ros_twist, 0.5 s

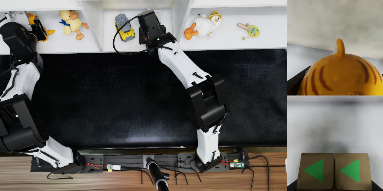R 532 -50 113, 69 1 -72, 1 -100 -1, 49. L 535 415 189, 92 24 -31, 24 -97 -4, 59. Camera 58 -2 880, 25 -2 -97, -2 -100 1

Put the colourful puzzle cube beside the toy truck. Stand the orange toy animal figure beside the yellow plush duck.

right_twist: {linear: {x: 0.000, y: -0.002, z: 0.003}, angular: {x: -0.01, y: -0.01, z: 0.00}}
right_gripper: {position: 0.022}
left_twist: {linear: {x: 0.000, y: 0.000, z: 0.000}, angular: {x: 0.00, y: 0.00, z: 0.00}}
left_gripper: {position: 0.041}
